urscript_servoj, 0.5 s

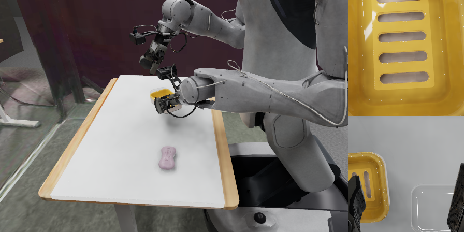R joints -79 -76 70 -117 -73 -5 82, 398 -103 188, 44 31 -84, 54 -84 -3, 67. L joints 98 -81 -63 -102 94 -28 -30, 305 -15 89, 43 -64 -63, -83 -56 0, 105. Camera 247 705 544, 5 -81 -58, -100 -6 0
servoj([-1.3791, -1.3297, 1.2276, -2.0401, -1.2655, -0.0932, 1.4311]) # right
rq_move(113) # right
servoj([1.7088, -1.4128, -1.0934, -1.7789, 1.6335, -0.4839, -0.5177]) # left
rq_move(34) # left

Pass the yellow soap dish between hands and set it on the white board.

servoj([-1.3990, -1.2989, 1.1070, -1.9826, -1.2862, -0.0327, 1.3623]) # right
rq_move(167) # right
servoj([1.6614, -1.3915, -1.1223, -1.7997, 1.5848, -0.5458, -0.5588]) # left
rq_move(95) # left
